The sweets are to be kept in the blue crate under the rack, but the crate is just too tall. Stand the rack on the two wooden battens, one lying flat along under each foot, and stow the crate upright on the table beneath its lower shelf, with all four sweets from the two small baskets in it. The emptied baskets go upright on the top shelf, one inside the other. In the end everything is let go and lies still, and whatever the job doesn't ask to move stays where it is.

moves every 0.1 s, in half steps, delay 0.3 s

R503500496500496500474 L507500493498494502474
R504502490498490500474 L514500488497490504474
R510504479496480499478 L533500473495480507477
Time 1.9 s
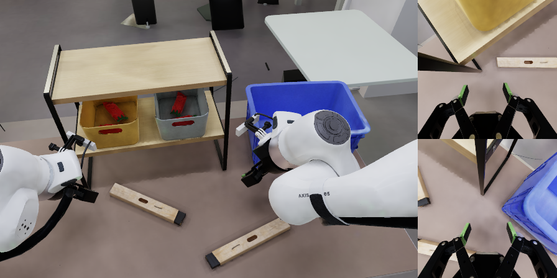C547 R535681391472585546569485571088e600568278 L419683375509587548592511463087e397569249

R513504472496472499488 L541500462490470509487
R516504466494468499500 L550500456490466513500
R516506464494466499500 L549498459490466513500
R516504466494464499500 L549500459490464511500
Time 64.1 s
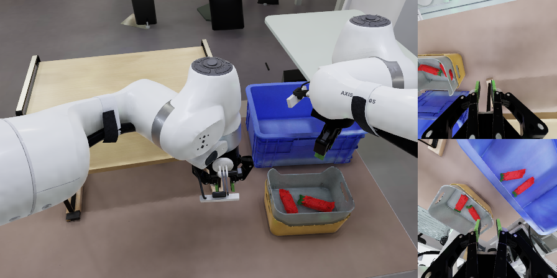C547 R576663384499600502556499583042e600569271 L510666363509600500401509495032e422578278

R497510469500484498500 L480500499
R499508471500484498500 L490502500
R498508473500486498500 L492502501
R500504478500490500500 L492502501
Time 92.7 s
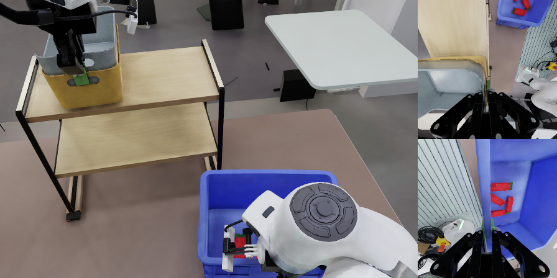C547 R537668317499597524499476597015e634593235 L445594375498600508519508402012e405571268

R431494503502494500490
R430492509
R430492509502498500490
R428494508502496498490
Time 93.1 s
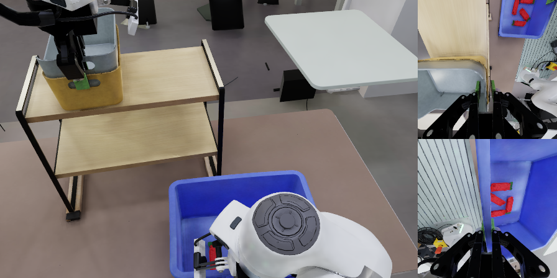C547 R522668314497597524489476597015e625584242 L445595375498600508519508402029e405571268

R428494508
R427494510502498500490
R427492510502496500490
R429494511
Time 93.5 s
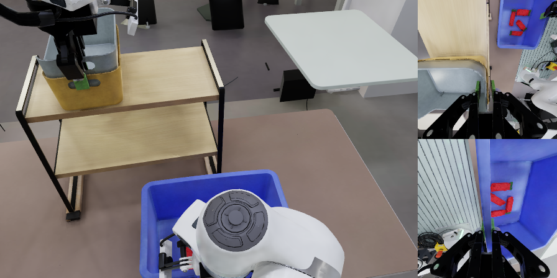C547 R509668314497597523487477596015e615577249 L445595375498600508519508402029e405571268

R429494511504498499490
R427494510504496499490
R430492509
R458492507
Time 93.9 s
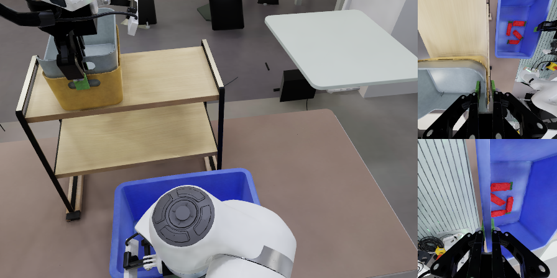C547 R495668315496597523485477596015e603572257 L445595375498600508519508402029e405571268

R466492509502498500490
R467494505
R457494505
R466496509
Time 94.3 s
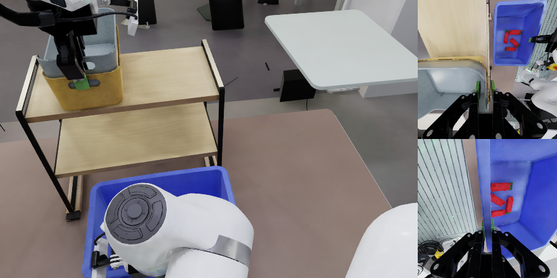C547 R483668316496597523483477596015e593570267 L445595375498600508519508402029e405571268

R478496509502498498490
R483498503
R483500503
R485500508
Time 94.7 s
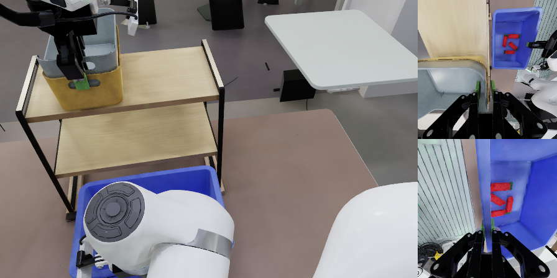C547 R476669317496597523482477596015e588569272 L445595375498600508519508402029e405571268

R485498506
R493502505
R497508504
R499508504
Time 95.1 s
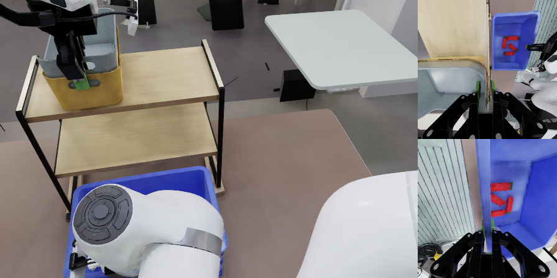C547 R474670317496597523481477596015e586569275 L445595375498600508519508402029e405571268

R500506502
hold
hold
hold
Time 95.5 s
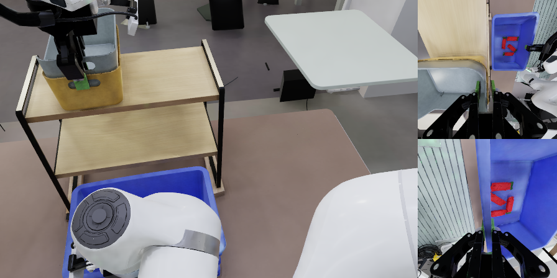C547 R473671317496597523481476595015e585569276 L445595375498600508519508402029e405571268

hold
hold
hold
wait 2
R499498508 L500492500
